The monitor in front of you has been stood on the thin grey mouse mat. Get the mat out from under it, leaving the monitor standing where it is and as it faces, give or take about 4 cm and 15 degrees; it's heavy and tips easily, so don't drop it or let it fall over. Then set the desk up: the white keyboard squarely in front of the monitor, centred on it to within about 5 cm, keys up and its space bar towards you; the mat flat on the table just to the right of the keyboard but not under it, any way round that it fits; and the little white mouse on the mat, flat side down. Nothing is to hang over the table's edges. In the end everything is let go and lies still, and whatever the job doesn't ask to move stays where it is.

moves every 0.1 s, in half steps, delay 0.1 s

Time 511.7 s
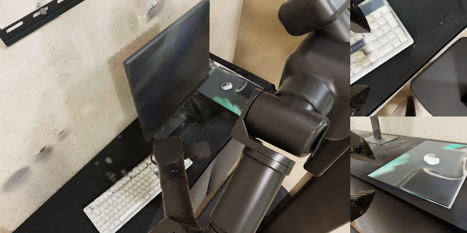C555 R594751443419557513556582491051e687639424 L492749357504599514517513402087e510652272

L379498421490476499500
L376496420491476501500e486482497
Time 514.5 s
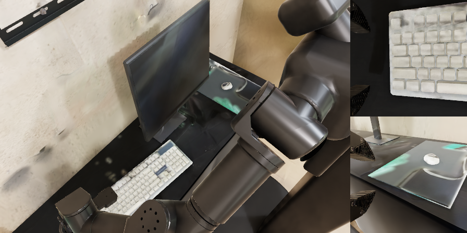C555 R594751443419557513556582491051e687639424 L416760303482598496568509427087e495651288

L505528504
L511528510
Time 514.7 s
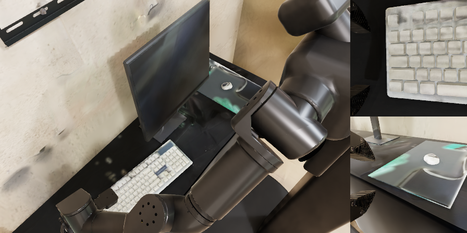C555 R594751443419557513556582491051e687639424 L416763303482598496568509427087e494652292

L517516515
L521504518
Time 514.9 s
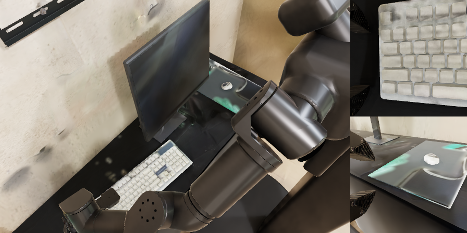C555 R594751443419557513556582491051e687639424 L417765304482598496568509427087e495653293

L529500524502500496500
L535500525506500494500
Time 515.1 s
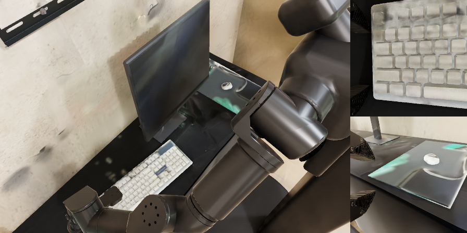C555 R594751443419557513556582491051e687639424 L419765306483598496568509427087e496654291

L542500528508498490500
L549502536511498488500
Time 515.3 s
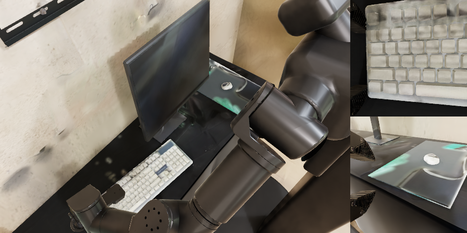C555 R594751443419557513556582491051e687639424 L422765308485599497569508428087e498654288

L551502539512498490500
L551502536511498491500
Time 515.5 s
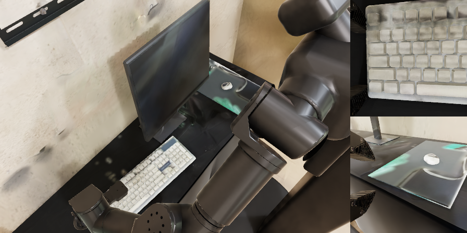C555 R594751443419557513556582491051e687639424 L427765311489599501570509429087e500654286

L552500533506500491500
L551500536506500494500
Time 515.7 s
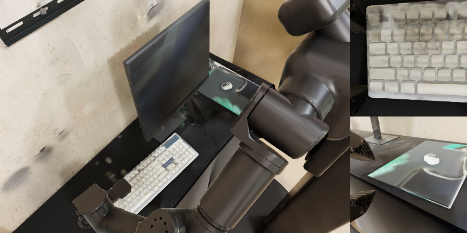C555 R594751443419557513556582491051e687639424 L431765314492600504571509430087e502655284

L552500538
L554500537502498496500
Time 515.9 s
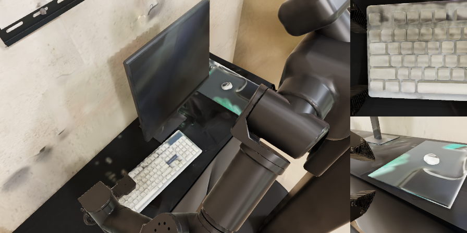C555 R594751443419557513556582491051e687639424 L437765318492600505572509431087e505655281

L555500538
L553500540502498499500
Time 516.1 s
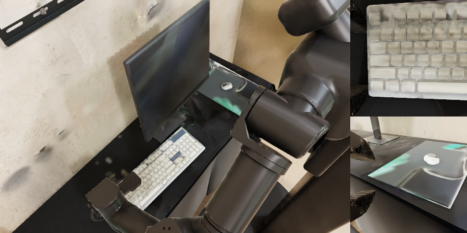C555 R594751443419557513556582491051e687639424 L441765321493600504572508432087e507656279

L556500540
L557500542503500498500
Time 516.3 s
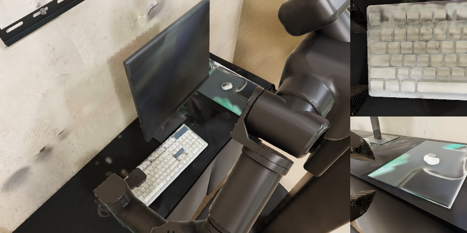C555 R594751443419557513556582491051e687639424 L445765324493600504573509432087e509656278

L556500540503498498500e532520494
L555500541e532522499
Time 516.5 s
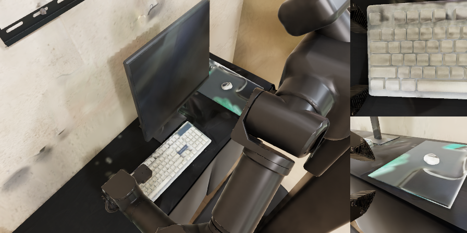C555 R594751443419557513556582491051e687639424 L450765328492600505574509433087e512658276

L556502543
L553500540501498497500
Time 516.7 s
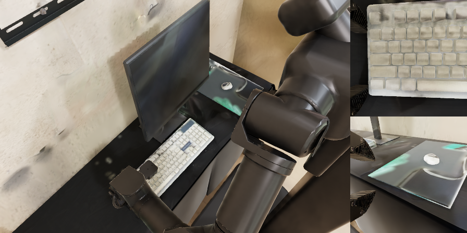C555 R594751443419557513556582491051e687639424 L455765331492600505574509434087e515660276

L553500540
L558502544
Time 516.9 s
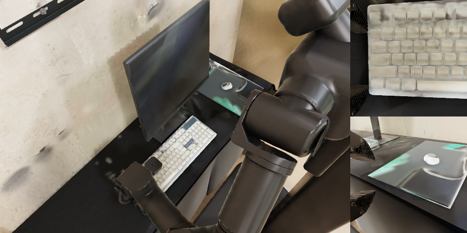C555 R594751443419557513556582491051e687639424 L459765334492600504576509435087e517661276

L558500544503500498500
L557500542502498496500
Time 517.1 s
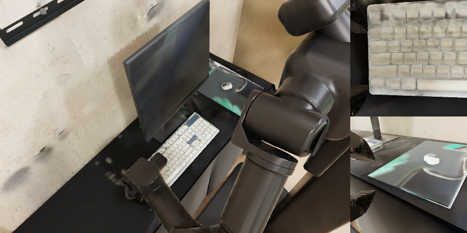C555 R594751443419557513556582491051e687639424 L462765337492600505576509435087e518662277

L557502542
L556502543502500499500
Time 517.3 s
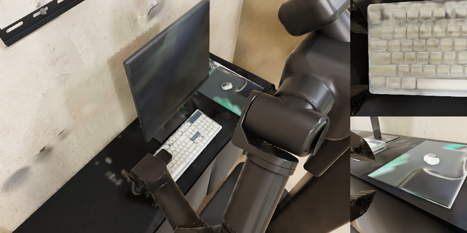C555 R594751443419557513556582491051e687639424 L467764341492600505577509436087e521664277

L557502542502498499500
L560502542
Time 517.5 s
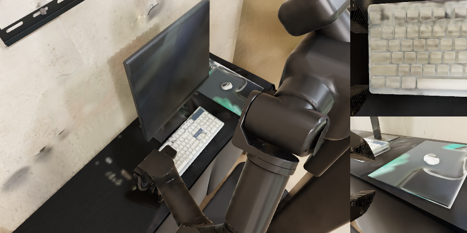C555 R594751443419557513556582491051e687639424 L472764345491600504578510438087e523666279

L558500544
L556500543502500496500
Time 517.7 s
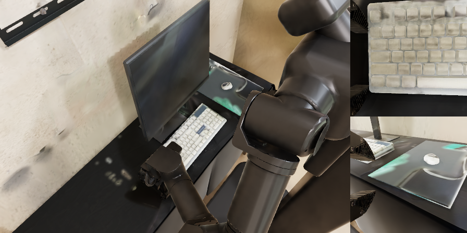C555 R594751443419557513556582491051e687639424 L475764348491600504578510438087e525668280

L549500536
L541500531
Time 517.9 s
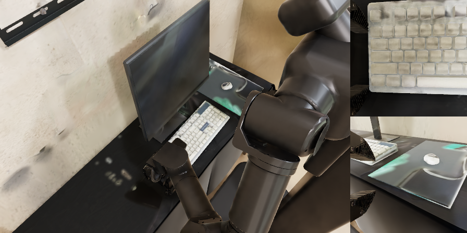C555 R594751443419557513556582491051e687639424 L481764352492600505578509439087e527669282

L516496506
L500492488
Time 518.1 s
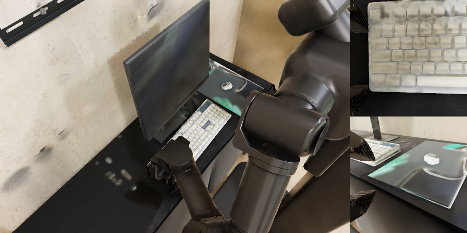C555 R594751443419557513556582491051e687639424 L482764353492600505578509439087e527670282

L492468479
L488444477
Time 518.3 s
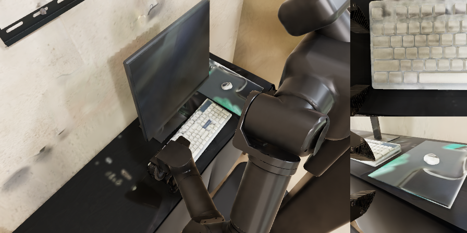C555 R594751443419557513556582491051e687639424 L482762351494600505578508438087e527668279

L492438484
L494442487
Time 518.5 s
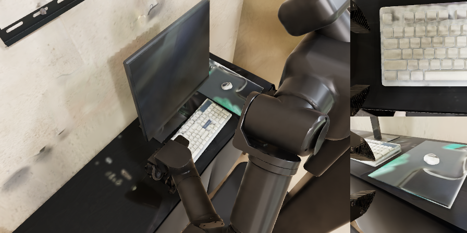C555 R594751443419557513556582491051e687639424 L482757350493600505578509438087e526666277

L498466494
L498488497
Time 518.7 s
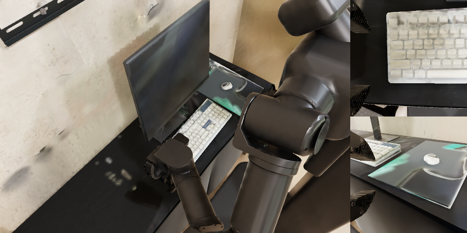C555 R594751443419557513556582491051e687639424 L481752349493600506578509438087e526665275

hold
hold
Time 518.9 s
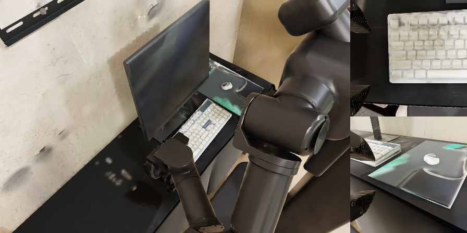C555 R594751443419557513556582491051e687639424 L481752349493600506578509438087e526664275

hold
hold
hold
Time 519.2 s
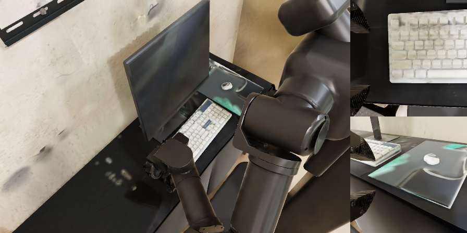C555 R594751443419557513556582491051e687639424 L481752349493600506578509438087e526664275

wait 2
L504464500
L506428498
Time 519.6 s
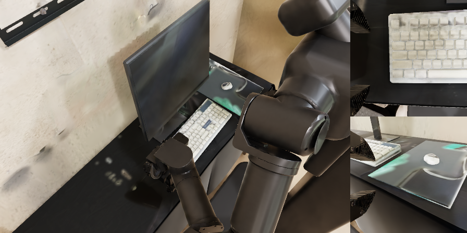C555 R594751443419557513556582491051e687639424 L482750348494600505578508438087e525664274

L502404499
L504396495
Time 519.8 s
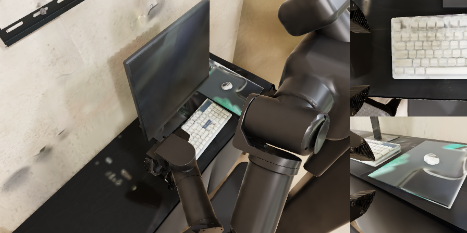C555 R594751443419557513556582491051e687639424 L482742348494600505578508438087e524661272

L503420498
L500448500
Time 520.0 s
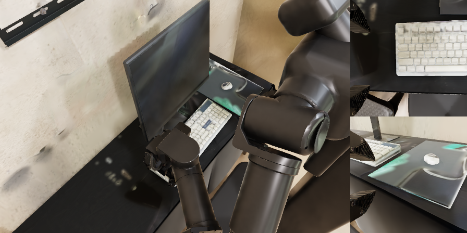C555 R594751443419557513556582491051e687639424 L483731348494600506578508438087e523658269

L500478500
L497492499
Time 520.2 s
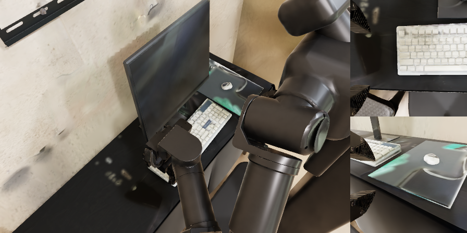C555 R594751443419557513556582491051e687639424 L483728347494600506578509438087e522657268

hold
hold
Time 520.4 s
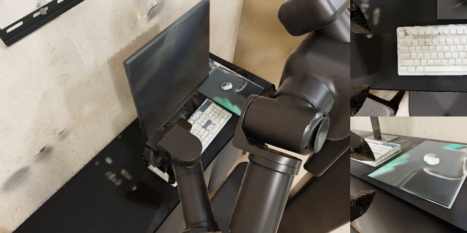C555 R594751443419557513556582491051e687639424 L483728347494600506578508438087e522657268

hold
hold
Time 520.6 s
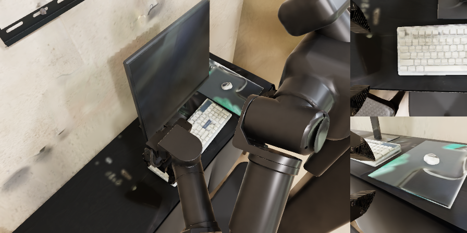C555 R594751443419557513556582491051e687639424 L483728347494600506578508438087e522657268

hold
hold
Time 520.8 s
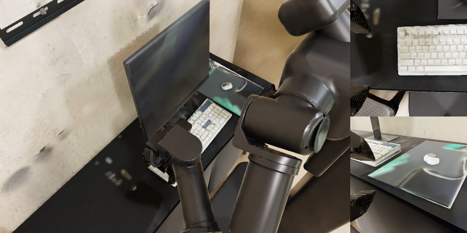C555 R594751443419557513556582491051e687639424 L483728347494600506578508438087e522657268

hold
hold
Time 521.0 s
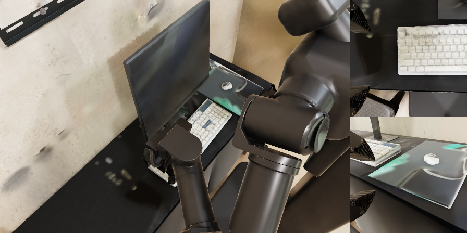C555 R594751443419557513556582491051e687639424 L483728347493600506578509438087e522657268

hold
hold
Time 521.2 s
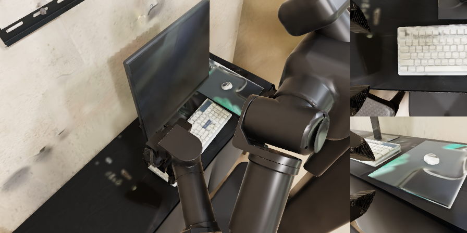C555 R594751443419557513556582491051e687639424 L483728347493600506578509438087e522657268

hold
hold
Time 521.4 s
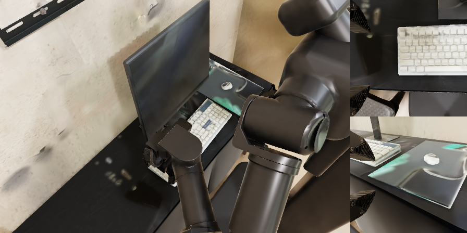C555 R594751443419557513556582491051e687639424 L483728347493600506578509438087e522657268

done
